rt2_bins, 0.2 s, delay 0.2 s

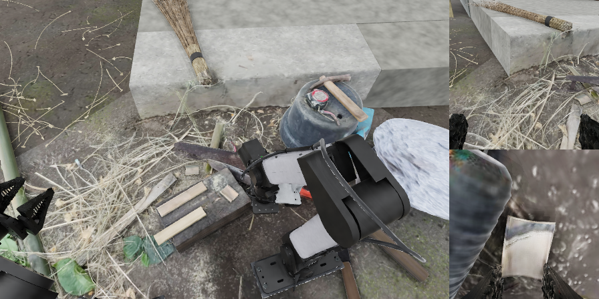R 188 -202 19, 9 -8 -99, -95 29 -11, 30. L 287 294 247, 75 -65 -17, -65 -76 6, 81. Camera -100 7 795, 53 -18 -83, -32 -95 0

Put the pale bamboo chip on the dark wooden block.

0 127 128 128 128 128 128 184 128 128 128 128 128 128 34
